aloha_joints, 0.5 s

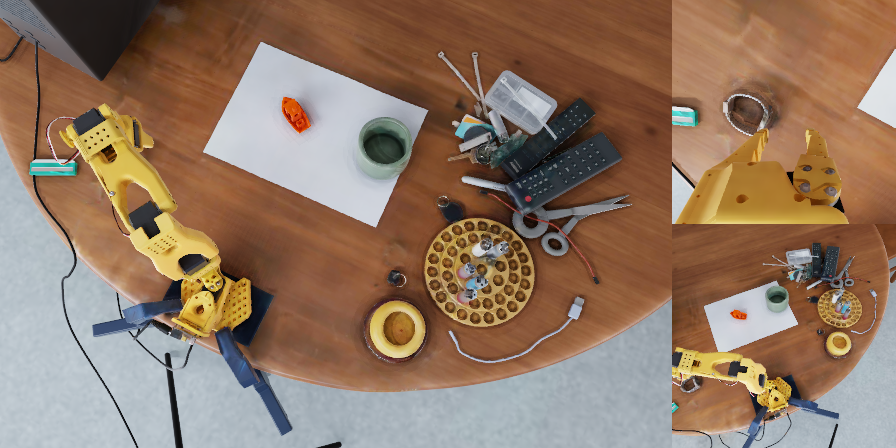R joints -61 9 -5 76 -117, 123 201 80, 14 14 -98, 50 -86 -6, 31. Camera -10 -197 880, 19 10 -98, 45 -89 0
[-1.058, 0.154, -0.088, 1.325, -2.050, 0.23]

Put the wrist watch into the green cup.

[-1.159, 0.329, -0.358, 1.474, -2.262, 0.23]
